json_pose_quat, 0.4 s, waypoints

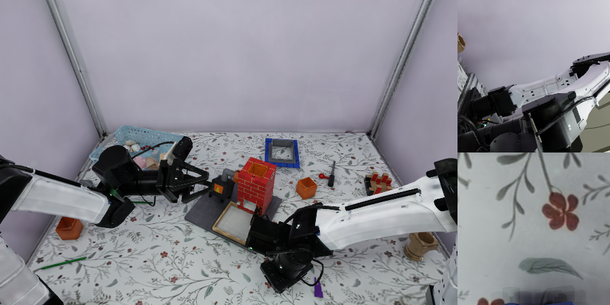R 123 -97 22, 15 7 -99, 54 -84 2, 35. L 222 77 256, -8 -99 10, -36 12 92, 61. Camera -184 17 678, 77 1 -64, 1 -100 -1
{"right": {"position": [0.123, -0.097, 0.022], "rotation": [0.012, -0.956, -0.280, -0.082], "gripper": 0.035}, "left": {"position": [0.222, 0.077, 0.256], "rotation": [0.734, 0.653, -0.151, 0.112], "gripper": 0.061}}

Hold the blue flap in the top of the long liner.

{"right": {"position": [0.141, -0.063, 0.100], "rotation": [0.153, -0.868, -0.412, -0.232], "gripper": 0.023}, "left": {"rotation": [0.734, 0.653, -0.151, 0.111], "gripper": 0.062}}
